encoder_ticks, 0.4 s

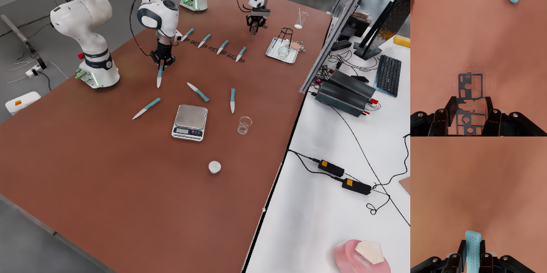R joints -10 -5 53 -164 22 149 -93, 220 -321 56, -20 -4 -98, 88 44 -20, 21. L joints -6 20 -10 -131 9 153 43, 518 389 54, 3 0 -100, -91 -42 -3, 44. Camera 866 -1163 848, -21 55 -81, 88 46 8
1938,1988,2655,185,2300,3742,986,21,1982,2279,1937,559,2153,3785,2534,44

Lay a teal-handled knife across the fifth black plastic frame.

1892,2054,2629,233,2291,3757,1178,0,1955,2300,1879,607,2208,3748,2664,4
